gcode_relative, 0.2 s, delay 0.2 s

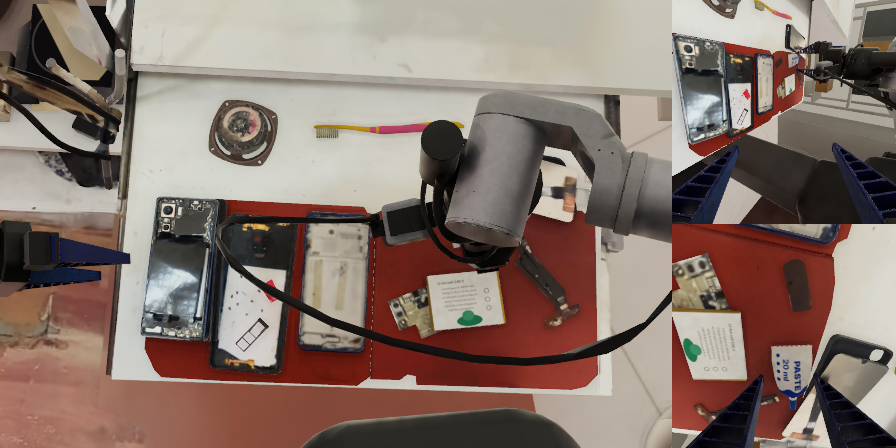R 351 -159 34, -1 -1 -100, 100 7 -1, 53. L 315 227 193, 0 -87 -49, -1 -49 87, 94. Camera 154 19 1080, 20 -2 -98, -9 -100 0

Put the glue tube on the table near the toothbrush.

T1 G91 G1 X0.3 Y0.6 Z-5.4 A0.0 B0.0 C0.0 S53.0
